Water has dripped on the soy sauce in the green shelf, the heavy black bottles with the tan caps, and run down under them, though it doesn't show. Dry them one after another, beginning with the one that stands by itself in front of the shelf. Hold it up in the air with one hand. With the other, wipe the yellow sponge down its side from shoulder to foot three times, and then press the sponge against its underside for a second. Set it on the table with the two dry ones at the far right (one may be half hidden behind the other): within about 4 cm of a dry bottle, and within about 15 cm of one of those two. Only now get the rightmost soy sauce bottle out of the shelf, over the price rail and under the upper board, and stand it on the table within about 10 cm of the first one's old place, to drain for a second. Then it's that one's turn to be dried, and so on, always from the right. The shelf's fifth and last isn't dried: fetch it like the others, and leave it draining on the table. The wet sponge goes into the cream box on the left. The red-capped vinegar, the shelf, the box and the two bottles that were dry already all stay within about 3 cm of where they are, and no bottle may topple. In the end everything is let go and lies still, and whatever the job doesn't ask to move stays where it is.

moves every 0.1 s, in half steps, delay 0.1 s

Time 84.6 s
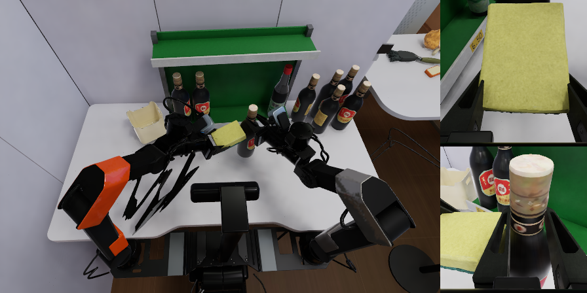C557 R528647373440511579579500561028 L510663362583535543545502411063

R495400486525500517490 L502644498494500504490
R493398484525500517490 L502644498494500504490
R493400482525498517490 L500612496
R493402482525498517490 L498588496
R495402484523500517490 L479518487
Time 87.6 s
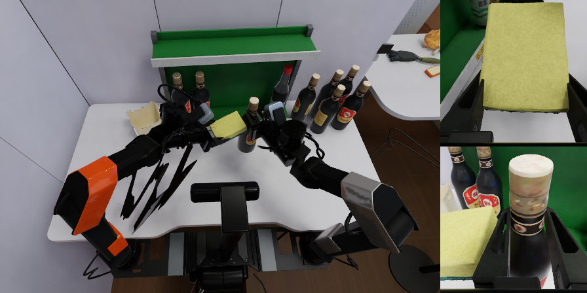C557 R528638373456509589590499544028 L510650362583537542545501411063

R503412488519502517490 L502598502
R501408486521502517490 L504626500
R497402484523500519490 L504650500492500506490
R493396482525498521490 L504652498492500508490
R495402484523498521490 L500622496
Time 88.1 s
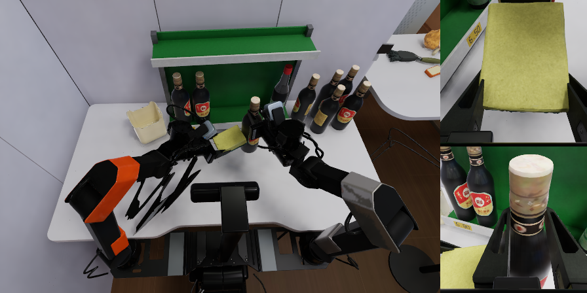C557 R529638374461510591592498540028 L511675363583537543545501411063

R495404484521498521490 L498604494
R497406484521500521490 L490584492491502512490
R499408484519502521490 L485570489487502523490
R501412486519502519490 L527526513489500523490
R505414488519502517490 L574486540493498518490
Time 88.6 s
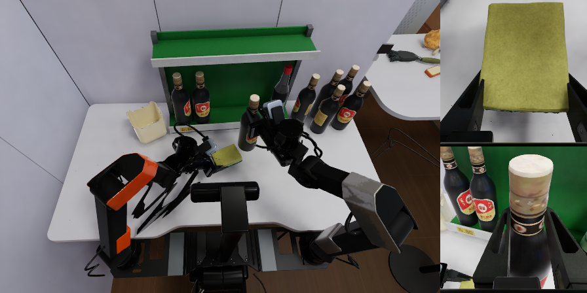C557 R528635373462509592592499538028 L510695362576552539546499411063

R504424490517502515490 L570452533500504504490
R502432490515502515490 L533442518502506498490
R500438492515504513490 L506450510504504496490
R500440492513504513490 L504456510506504494490
R500438492513502513490 L502466508506504494490
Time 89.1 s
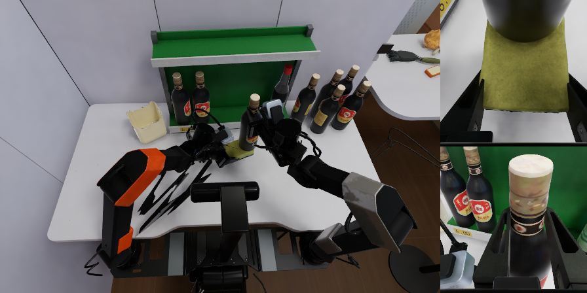C557 R528635373466509593594499535028 L519688366576555536543500410063

R500438492513502513490 L502468508506504492490
R500438492513504513490 L502470508506504492490
R500438492513504513490 L502468508506504494490
R500438492513502513490 L502468508506504494490
R500440494513502515490 L502470508506506494490
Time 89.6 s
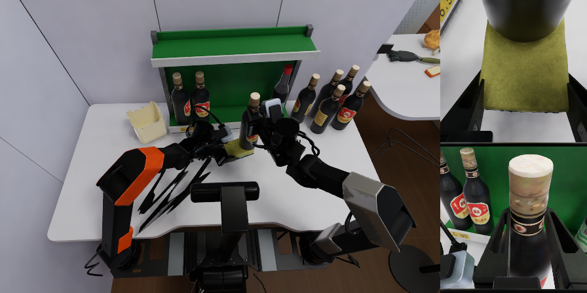C557 R528633373469509595595498532028 L519687366577555533540500408063

R500440494513502515490 L502470508506506494490
R500440492513504513490 L502470506504504494490
R500440492513504513490 L504470506504504492490
R500440492511502513490 L504470506506506492490
R500440492511502513490 L502470506506506494490
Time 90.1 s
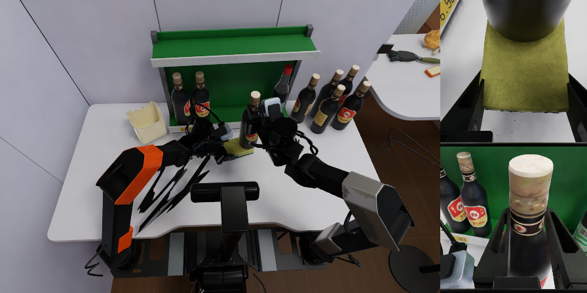C557 R528632373472509596596498528028 L519686367578554530536500407063

R502440492513504515490 L502470506506504494490
R504426490515504517490 L494498504502504496490
R505414488519502519490 L488526499500504500490
R514414491519500519490 L490524502
R522416495517500519490 L492514500
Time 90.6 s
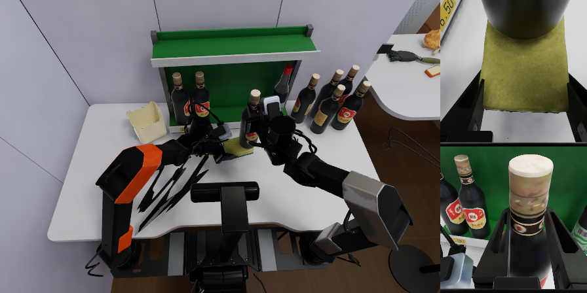C557 R528631373474509596597498526028 L518687367579554528533501406063

R538416498517500519490 L496500502
R556416503519502519490 L496498502
R572416507519502517490 L498498504
R580420510519502517490 L498498504
R592422512519504515490 L496498504
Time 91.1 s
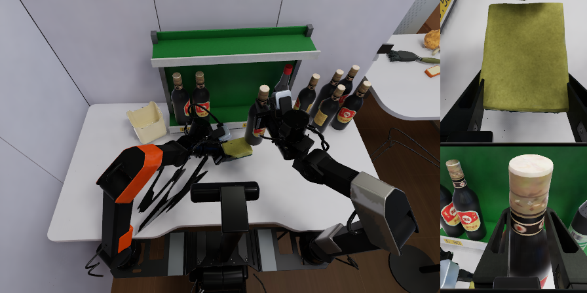C557 R538629377472509596596501528028 L518687367579554528533500406063

R597424515519504515490 L496498502
R568424503521504513490 L498498502
R536424494523506511490 L498498502
R509424484523500511490 L498496502
R501422484523498513490 L498498502
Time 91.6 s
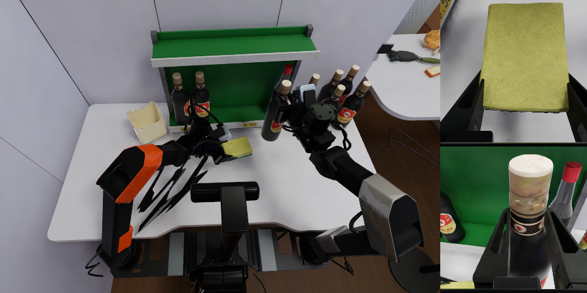C557 R550629381475510596597502525028 L518687367579554528533500406063

R503422484523498511490
R503422484523498511490 L498498502
R503422484521500511490 L498496502
R503422484521500511490 L498498502
R503422484523500511490
R503418484525498511490
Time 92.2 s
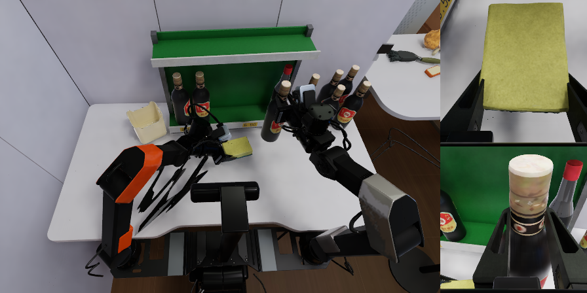C557 R550630381475511596597502525028 L518687367579554528533501406063

R503418484523498511490
R503422484523498511490
R503424484523498511490
R503422484523498511490
R503422484523500511490
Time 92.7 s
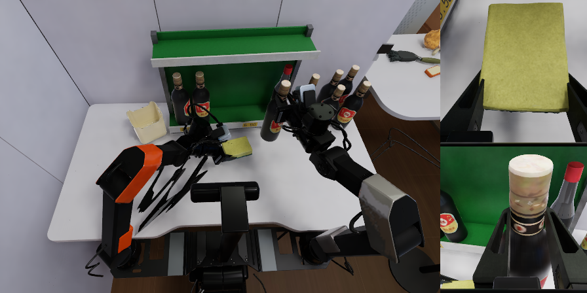C557 R550629381474510596597503526028 L518687367580554528533501406063

R503422484523500511490
R503422484521500511490
R503424484521498511490
R503422484523498511490
R503420484523500511490
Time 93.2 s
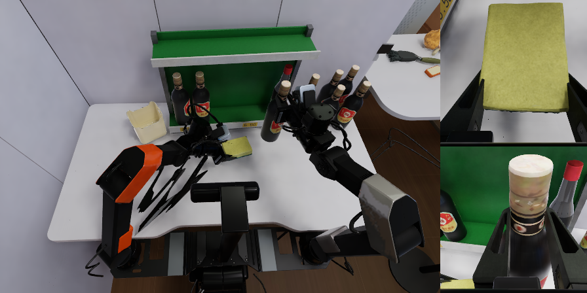C557 R550629381475511596597503525028 L518687367580554528533501406063

R503420484523500511490
R503420486523500511490
R503422484523498511490
R503422484523498511490
R535432488523506511490 L467498488
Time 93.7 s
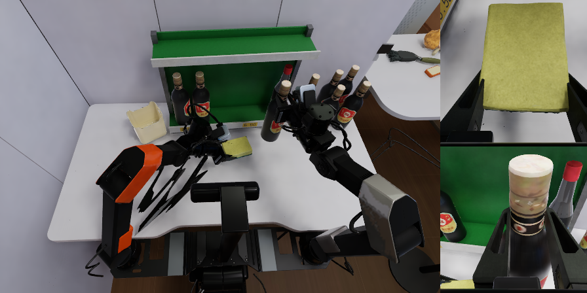C557 R550629381475511596597503525028 L518687367580554528533501406063

R567442489524514509490 L433498475
R608456493524524507490 L400492455502494494490
R630464496524530505490 L389486443505490488490
R638466497526532503490 L383488426507486484490
R638466497526532501490 L384488422507484480490
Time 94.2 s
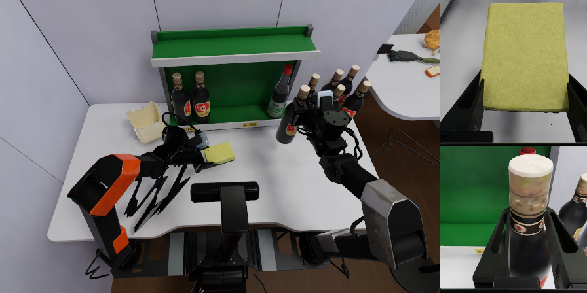C557 R573636383492510599600502508028 L496685357582547534538501407063

R636466497526532501490 L405492431505486484490
R636466499526534499490 L426496448505488488490
R634470503524532497490 L461498472502494494490
R632476506522532495490 L485502489
R629480518522530495490
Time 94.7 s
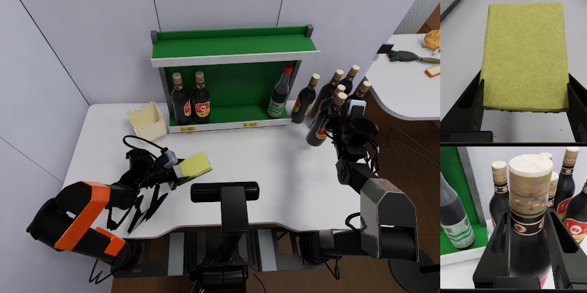C557 R604644384518508598598501482028 L481684346583538541545501410063

R629482530522528493490
R605480555520520493490
R585478572518514493490
R551476567518506493490
R526472551522502493490
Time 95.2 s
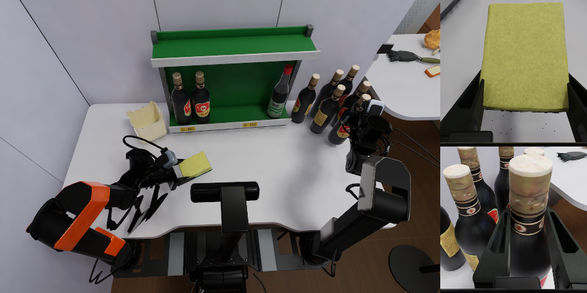C557 R628654395534508594594500466028 L481684346583538541545500410063

R509480528518500495490
R501484514514500495490
R498492506508500496490
R500504504500500500490
R498500504500500500527
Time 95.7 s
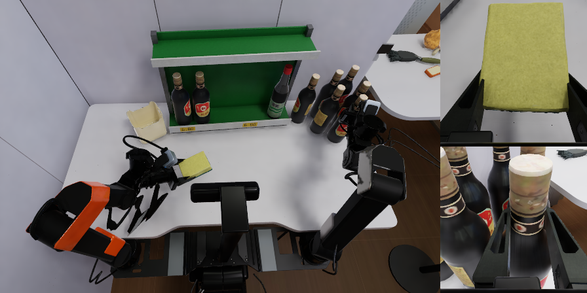C557 R629659399534507594594500466028 L481684346583538541545500410063

R498496502500498500527
R496494502502498500522
R498494502
R498496502
R498496502
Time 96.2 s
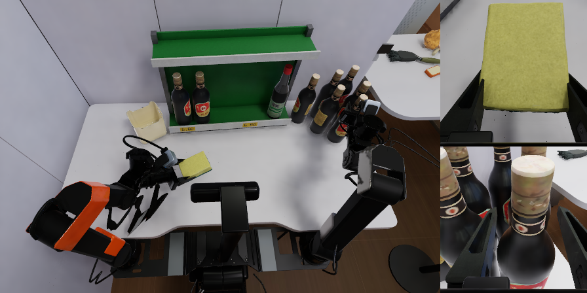C557 R629659399533507594594501466053 L481684346583538541545500410063

R498496502
R498496502
R498494502
R498494500
R498494500
R498496502
R498496502
R498496502
R496496502
R496496502
R498496502
R498496500
R498496500
R498494502
R498494502
R498496502
R498496502
R498496502
R498496500
R498496500
R500496500
R487496475
R476496449
R445488443502494498500
R418476456504488498500
R383470470504482498505
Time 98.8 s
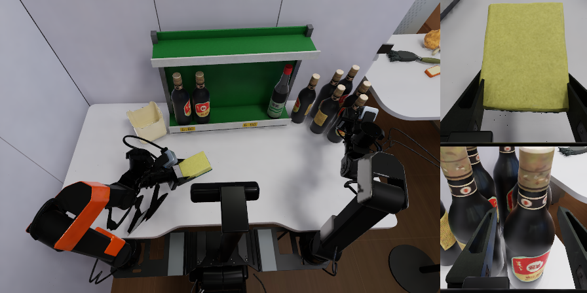C557 R621659391531507595595500469053 L481684346583538541545500410063

R365470477504480500505
R352474489504476500500
R352476497504476500500
R352482503504478500500
R351484509502478500500
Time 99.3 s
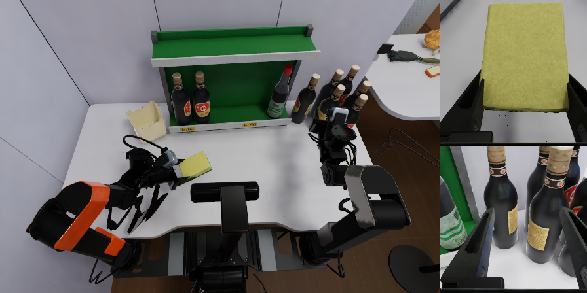C557 R590654389517505598598500483058 L481684346583538541545500410063

R349486513502476500500
R349486515502476500500
R349492515502476500500
R351494515502478500500
R351496515500478500500
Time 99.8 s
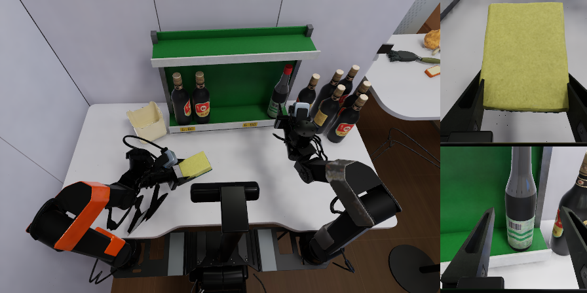C557 R557650392501502600600501499058 L481684346583538541545500410063

R351498515500478500500
R353496515500478500500
R353498515500480500500
R353498515500480498500
R351500515500480498500
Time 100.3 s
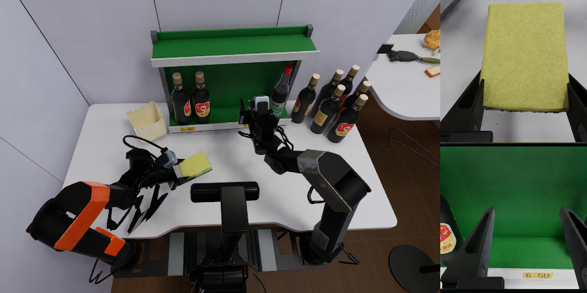C557 R523647395484500599599501516058 L481684346583538541545500410063

R353502515500480498500
R353502515500480498500
R379506512500484498500
R403508509500488500500
R448510505500492500500
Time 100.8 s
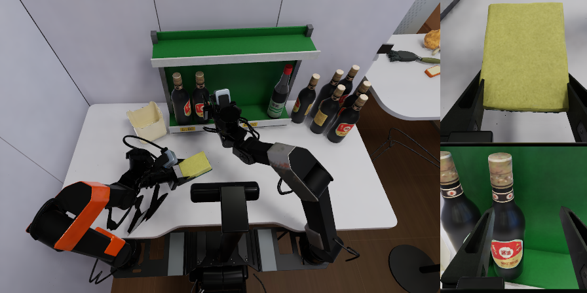C557 R495645398471500596596501529058 L481684346583538541545500410063

R476508501
R494504500
hold
hold
hold
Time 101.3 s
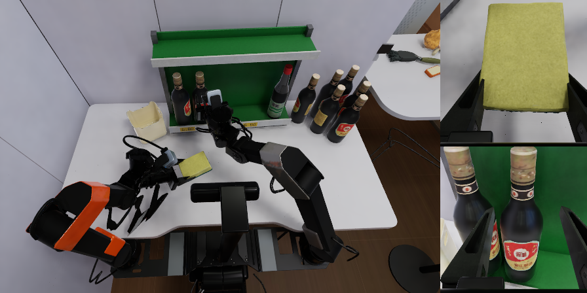C557 R492647399470500595595500530058 L481684346583538541545500410063

R486500533
R475502567
R472506587500502500487
R476520591496504496487
R483522557498502498460
R491518526498500498460
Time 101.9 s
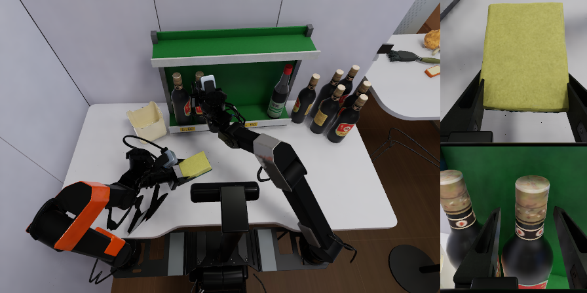C557 R486645413469499595595501531032 L481684346583538541545500410063

R496516508498500498467
R498510504498500498473
R498510502498500498473
R498510502498500498473
R498510502
R498510502
R502476496506500504490
R506442490512500511490
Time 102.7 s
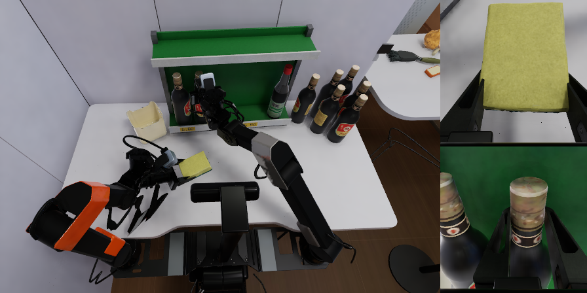C557 R486645414470499595595501530027 L481684346583538541545500410063

R509414486513500513490
R511396487513500515490
R513364479515500515490
R517332471517498517490
R521334437521498521490
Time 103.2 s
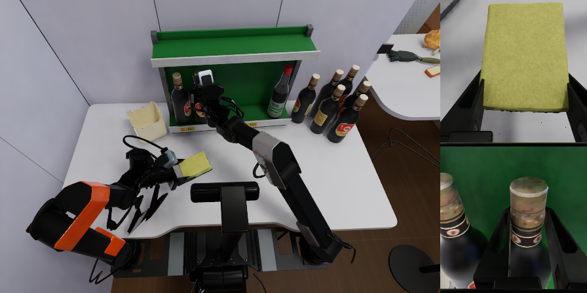C557 R486643414470506595595497530027 L481684346583538541545500410063

R527350407523500525490
R532386367519496521490
R536408346515492519490
R571420353517484521490
R604426369521476523490
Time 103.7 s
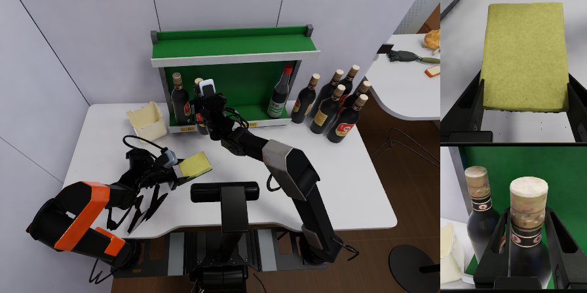C557 R488639392466504594594498535027 L481684346583538541545500410063

R637450395521470519490
R662464414521468517490
R674470428521466517490
R671468436523468517490
R635468450525480517490
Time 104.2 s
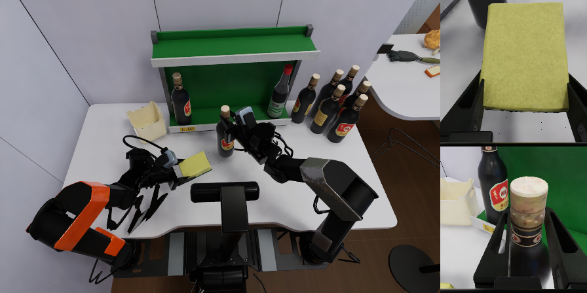C557 R514652376439506579579500561027 L481684346583538541545500410063

R598472465525488517490
R551474480523494515490
R522482491517500511490
R506504500504500502490
R500528502494500496490
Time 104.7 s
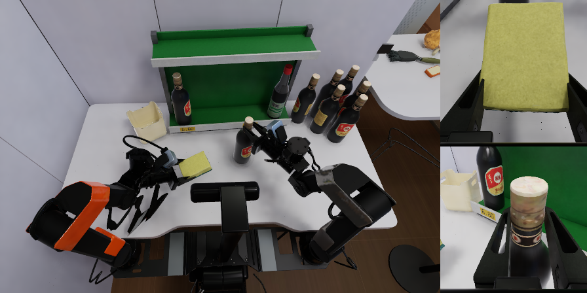C557 R526655372435498576576500565027 L481684346583538541545500410063

R500524500494500496523
R502512498498500498523
R502512498498500498519
hold
hold
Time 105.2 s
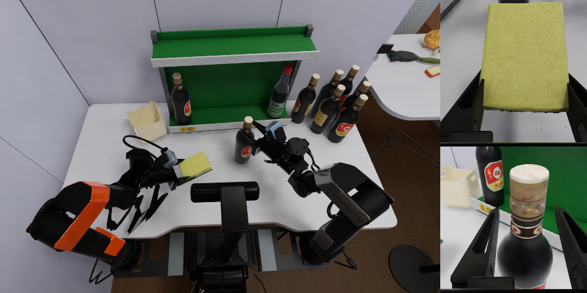C557 R526657372435500576576500565049 L481684346583538541545500410063

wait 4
R500498502498500500500 L512484509
R498500504 L523468517
R498498506496502498500 L539444528
R496494508498502498500 L548432532
R496494506498500498500 L556422537
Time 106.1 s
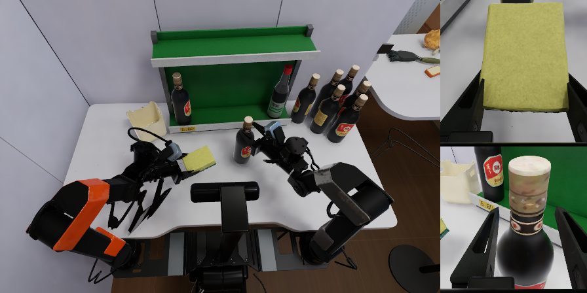C557 R526659373435504576576501565049 L487676351582539542545500411063

R496492506 L556422537
R498492506498500498500 L556428537
R498494504 L556432537
R498492502500500500460 L549452528
R498492502502500500460 L541468522
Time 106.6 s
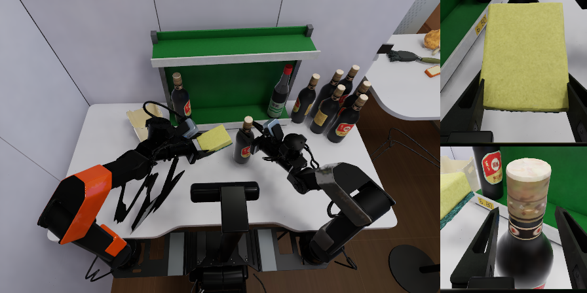C557 R525659373435507576576501565036 L500659359583537542545501411063

R500494502502500500464 L523486511
R500492502502502502473 L510496502
R500476500506502504473
R500460500510500506473
R502434500514500509490
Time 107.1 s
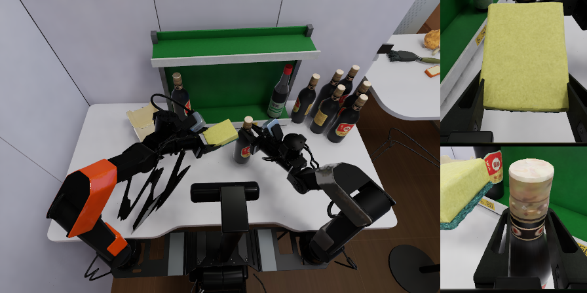C557 R525659373435507575576500566027 L503658361583538541545500411063

R502408498519500513490
R502362494521500513490
R504316492523500513490
R504322490529500517490
R507352488533500522490
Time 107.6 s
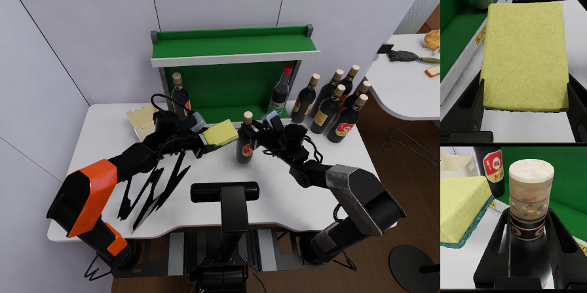C557 R525648374435510575575501566027 L503658360583538541545500411063

R506404490525500515490
R504436494517500511490
R504434494517500511490
R504428494519500513490
R504428494519500513490
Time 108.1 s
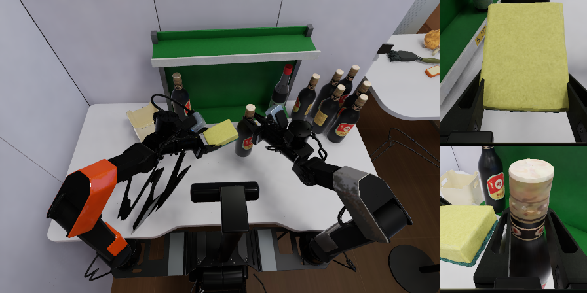C557 R525645373434508575575501566027 L503658360583538541545500411063

R504426494521500513490
R504426494521500513490
R504424494521502513490 L522502507
R504422494519504513490 L543502512
R504420494519504513490 L538530508
R502418492521504513490 L518558503
R502412492523504515490 L504596502
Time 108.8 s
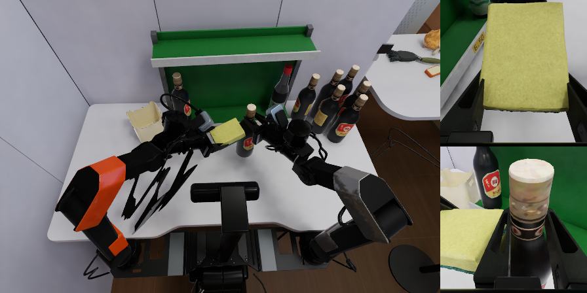C557 R526646374438510577578501563027 L508660362583536542545501411063

R500408490523502515490 L504624502
R497404486523500517490 L502650500492500506490
R495400486525500517490 L502650498494500506490
R493400484525500517490 L500616496
R495402484523500517490 L500590494
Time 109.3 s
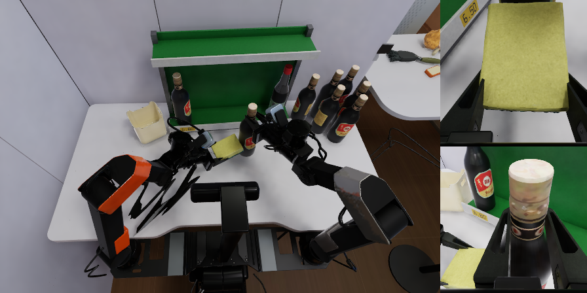C557 R527645375441510580581500559027 L509688363583537543545501411063

R497404486523500517490 L479520485
R499404486523500517490 L459466476
R499406488523502517490 L465386482
R502410490521504517490 L478338495
R502414490521504515490 L498318504506500496490
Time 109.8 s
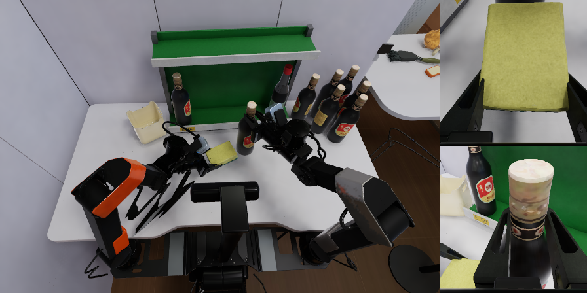C557 R526643374443509582582500557027 L504678359582541541545499411063

R502414490521504515490 L510322510506500496490
R504412490521504515490 L523384515
R502410490521504515490 L531444520
R502412490521504517490 L523520511
R502412490521502517490 L512560507
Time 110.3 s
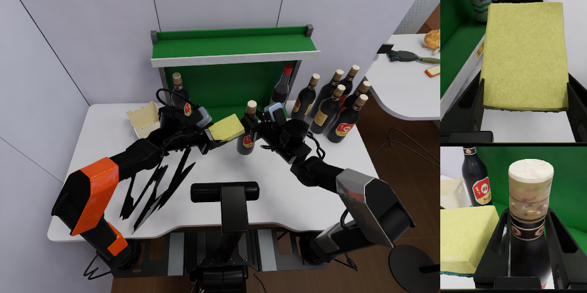C557 R526642374446509584584500554027 L508654362583536542545502411063

R504412490521502515490 L504598502
R502408490521502517490 L504626502
R501400488523502519490 L504650500492500506490
R497392486525500521490 L504656498490500508490
R495398484523500519490 L502616496494502504490
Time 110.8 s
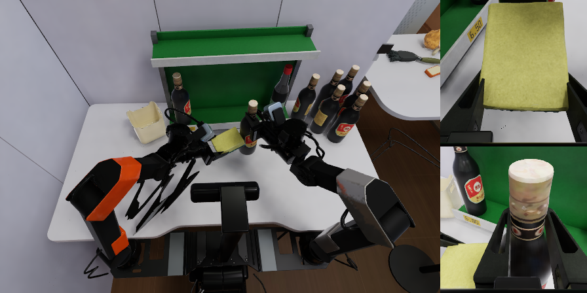C557 R527641375450510586586499550027 L509678363583536543545502411063

R497404484521500519490 L500588494
R497406484523500519490 L479522485
R501406486523502519490 L455468476
R501406488521502519490 L461386482
R504408490521504519490 L478336495506498496490
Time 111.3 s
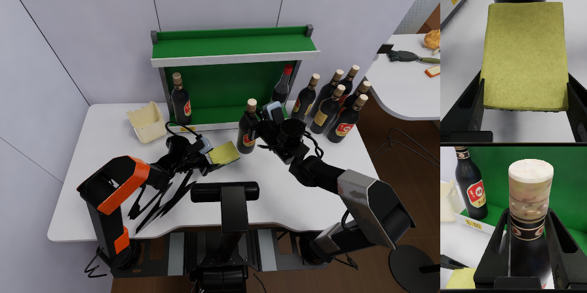C557 R526639374451509587587499549027 L504683359582541540545498411063

R504410490521504517490 L500318504506500496490
R505414488519504517490 L510322508506500496490
R505412488519504517490 L523384515
R505412488519504517490 L533444520
R504412490521504517490 L525520513
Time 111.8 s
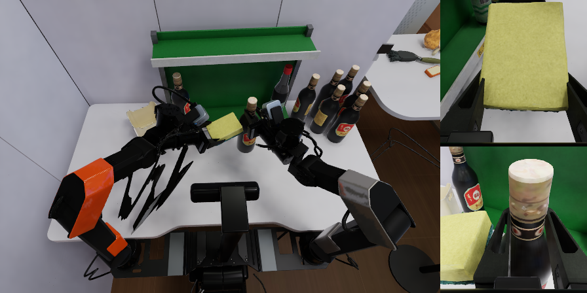C557 R526638374455509589589499545027 L507648361583536542545502411063

R506412490521502517490 L514562507
R506414490519502517490 L504598502
R505410488519502519490 L504628500
R501402488523502521490 L504652500492500506490
R497396486525500523490 L506654500492500508490
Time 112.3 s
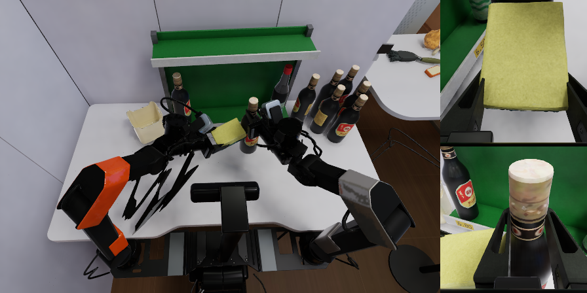C557 R528638375459511591591498541027 L509668363583535543545502411063

R497402486523500521490 L502622498
R499406486521500521490 L498604494
R499408486521502521490 L490586492491500512490
R501412486519502519490 L485574489487500523490
R501414486519502519490 L529528513487500523490
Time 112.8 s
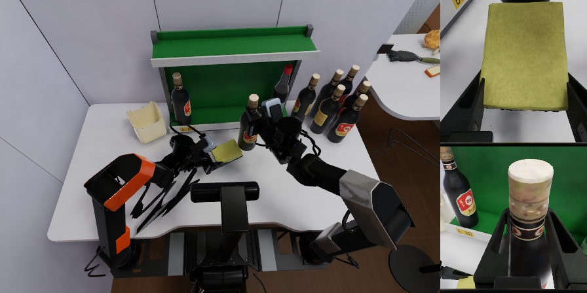C557 R527635375461508592592499539027 L508693362579546540545500411063

R504416490517504517490 L576488538491502518490
R506424492515504515490 L570452533500504506490
R504432492515504515490 L533444518504504498490
R502440494515504515490 L508452508504504496490
R502444494513504513490 L504460508506504494490
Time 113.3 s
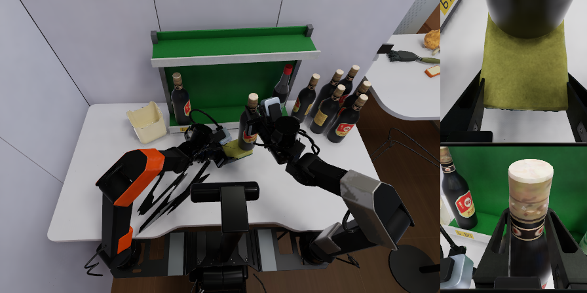C557 R527634374464509593593498536027 L518688366576554537544500410063

R502440494513504513490 L504468508506506494490
R502440494513504513490 L504468506506506492490
R502440496511504513490 L504468506506506492490
R502442496511504513490 L504470506506506494490
R502442496513504513490 L504470506506506494490
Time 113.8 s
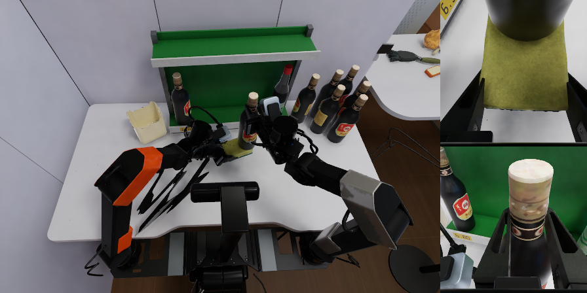C557 R527633375467509594594498533027 L518687367577554534540500408063

R502442494513504513490 L504470506504504494490
R502442494511504513490 L504470506504504494490
R504440494511504515490 L504468506506506492490
R504440494513504515490 L504470506506506492490
R502442494513504513490 L504470506506506494490
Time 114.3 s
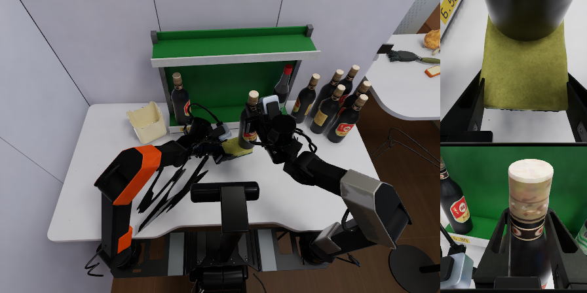C557 R527632375471509595596498530027 L518685367578554531537500407063

R502444494511504513490 L504470506506506494490
R502442494511504513490 L504470506504506492490
R504428492515504517490 L496498502502504496490
R506416490517504519490 L490526500500504500490
R516418493517502519490 L490524500
